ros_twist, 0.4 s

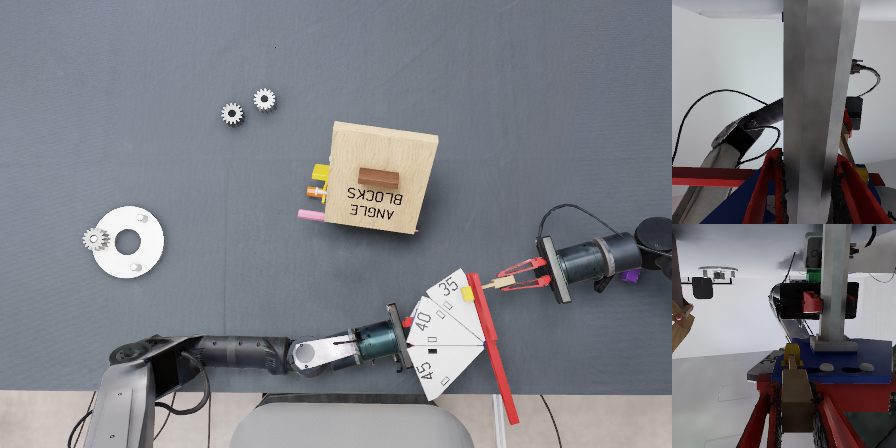R 279 -268 146, -24 95 -19, -97 -24 0, 14. L 208 -165 103, 24 -97 0, 97 24 0, 24. Camera 279 0 995, 11 1 -99, -2 -100 -1

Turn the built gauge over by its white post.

right_twist: {linear: {x: -0.003, y: 0.009, z: 0.000}, angular: {x: 0.00, y: 0.00, z: 0.00}}
right_gripper: {position: 0.000}
left_twist: {linear: {x: 0.000, y: 0.000, z: 0.000}, angular: {x: 0.00, y: 0.00, z: 0.00}}
left_gripper: {position: 0.000}
